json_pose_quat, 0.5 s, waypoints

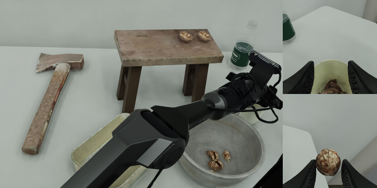R 371 -419 202, 85 -50 -18, -33 -76 55, 31. L 434 -267 118, 60 -67 -44, -74 -67 0, 42. Camera -234 214 718, 72 -17 -68, -12 -98 13
{"right": {"position": [0.371, -0.419, 0.202], "rotation": [0.343, 0.768, 0.025, 0.541], "gripper": 0.031}, "left": {"position": [0.434, -0.267, 0.118], "rotation": [0.216, 0.776, -0.342, 0.484], "gripper": 0.042}}

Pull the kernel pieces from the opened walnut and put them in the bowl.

{"right": {"position": [0.370, -0.419, 0.202], "rotation": [0.344, 0.767, 0.025, 0.541], "gripper": 0.019}, "left": {"position": [0.430, -0.250, 0.137], "rotation": [0.227, 0.811, -0.298, 0.449]}}
